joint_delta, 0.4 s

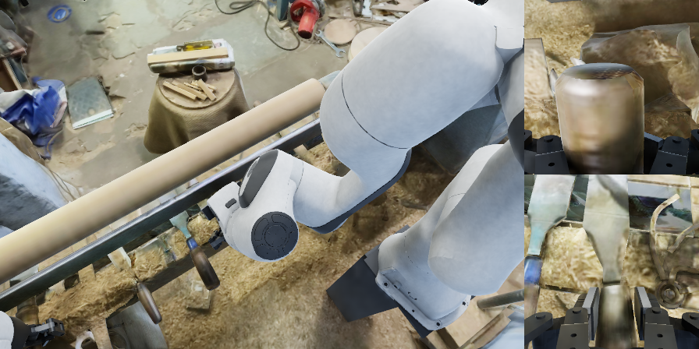R joints 25 2 21 -155 -85 163 75, 288 5 81, 45 5 -89, 13 -99 1, 26. L joints -31 -37 72 -168 59 138 127, 277 440 95, 0 0 -100, 11 99 0, 0. Camera 30 78 865, 37 -23 -90, -54 -84 -1

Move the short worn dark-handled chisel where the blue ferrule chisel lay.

R501504500505499499502474 L500500500500500500500499
